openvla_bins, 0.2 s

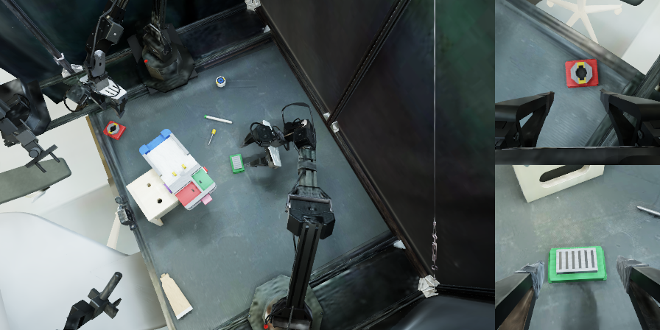R -9 -31 1031, -84 33 43, -21 -93 30, 59. L -447 -177 1051, -14 65 75, -87 -45 22, 58. Camera 1037, 0 -30 -95

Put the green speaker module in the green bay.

128 128 128 128 128 128 254 126 131 133 128 121 123 255
